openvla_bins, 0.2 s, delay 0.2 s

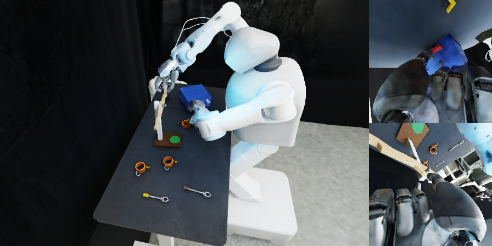R -108 -172 1137, -7 92 39, 99 11 -7, 32, tips -54 -73 198, -50 -110 198, -27 -76 98, -7 -80 92, 11 -87 83. L 83 -99 1462, -21 16 97, -29 -95 10, 28, tips -47 78 196, -48 116 197, -22 76 100, -3 78 94, 16 85 83. Camera 973, 0 -74 -67

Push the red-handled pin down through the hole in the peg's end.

128 128 128 128 128 128 90 128 128 128 128 128 128 128 128 128 128 128 128 128 128 128 127 133 136 128 125 128 71 128 128 128 128 128 128 128 128 128 128 128 128 128 128 128
